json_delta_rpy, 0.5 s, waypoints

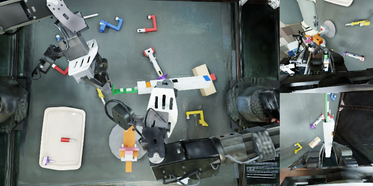R 45 -98 226, 68 -19 -71, 73 7 68, 24. L 41 57 228, -68 -34 -65, 67 6 -74, 13. Camera -3 -2 699, 7 -5 -100, 0 -100 5

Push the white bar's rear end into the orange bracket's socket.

{"right": {"position": {"x": 0.1, "y": -3.6, "z": 0.2}, "rotation": {"roll": -0.7, "pitch": 0.4, "yaw": -0.7}, "grip": 0.00}, "left": {"position": {"x": 2.0, "y": -25.5, "z": -2.4}, "rotation": {"roll": 0.1, "pitch": 0.0, "yaw": -0.1}, "grip": 0.00}}
